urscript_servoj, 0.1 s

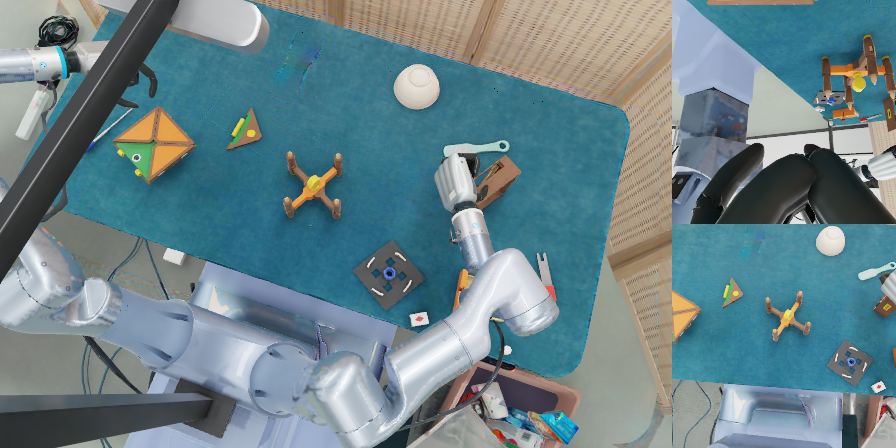R joints 55 -67 -18 -84 -69 66 -62, 508 -313 193, 49 -31 -81, 53 85 0, 67, tips -26 80 132, -41 133 149, -39 76 93, -50 75 74, -64 75 60. L joints -44 -53 10 -44 126 77 -87, 396 353 279, -36 -67 -64, 88 -47 -1, 29, tips 11 94 121, 34 115 148, 30 72 85, 43 78 70, 57 75 56. Camera 7 -193 1224, 28 10 -95, 34 -94 0
servoj([0.9685, -1.1731, -0.3126, -1.4704, -1.2056, 1.1476, -1.0850]) # right
rq_move(94) # right
set_thumb([-0.026, 0.080, 0.132]) # right
set_index([-0.041, 0.133, 0.149]) # right
set_middle([-0.039, 0.076, 0.093]) # right
set_ring([-0.050, 0.075, 0.074]) # right
set_little([-0.064, 0.075, 0.060]) # right
servoj([-0.7645, -0.9262, 0.1805, -0.7668, 2.1946, 1.3384, -1.5171]) # left
rq_move(186) # left
set_thumb([0.011, 0.094, 0.121]) # left
set_index([0.034, 0.115, 0.148]) # left
set_middle([0.030, 0.072, 0.085]) # left
set_ring([0.043, 0.078, 0.070]) # left
set_little([0.057, 0.075, 0.056]) # left

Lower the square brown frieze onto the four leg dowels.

servoj([0.9218, -1.2189, -0.3222, -1.3525, -1.2443, 1.1766, -1.0452]) # right
rq_move(79) # right
set_thumb([-0.026, 0.080, 0.131]) # right
rq_move(173) # left
set_ring([0.043, 0.079, 0.070]) # left
